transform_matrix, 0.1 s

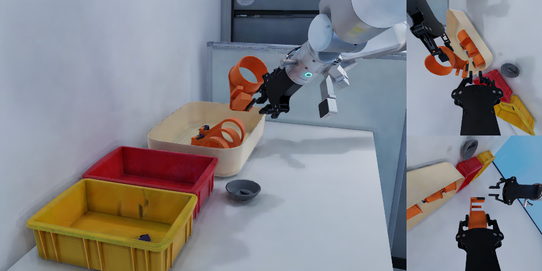R 530 -191 213, 62 77 -17, -54 57 62, 53. L 506 -84 190, 55 -50 -67, -41 54 -74, 18. Camera 339 814 453, 30 -89 -35, -95 -32 0
right matrix: -0.575 -0.539 0.616 0.530 0.294 0.566 0.770 -0.191 -0.764 0.624 -0.167 0.213; gripper: 0.053
left matrix: -0.726 -0.413 0.550 0.506 -0.681 0.535 -0.499 -0.084 -0.088 -0.737 -0.670 0.190; gripper: 0.018

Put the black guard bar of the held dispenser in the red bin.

right matrix: -0.575 -0.539 0.616 0.530 0.294 0.567 0.769 -0.191 -0.764 0.623 -0.168 0.212; gripper: 0.012
left matrix: -0.780 -0.294 0.552 0.508 -0.592 0.632 -0.501 -0.094 -0.201 -0.717 -0.667 0.209; gripper: 0.019
